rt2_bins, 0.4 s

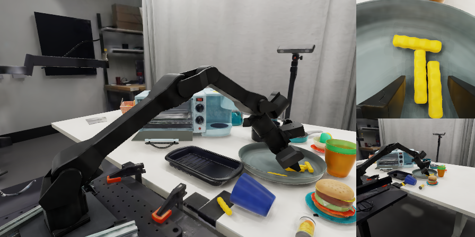R 571 -231 25, 37 -50 -78, -80 -60 1, 41. Camera -71 -389 332, 67 69 -26, 71 -70 -3

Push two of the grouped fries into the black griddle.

0 129 127 127 128 128 127 216
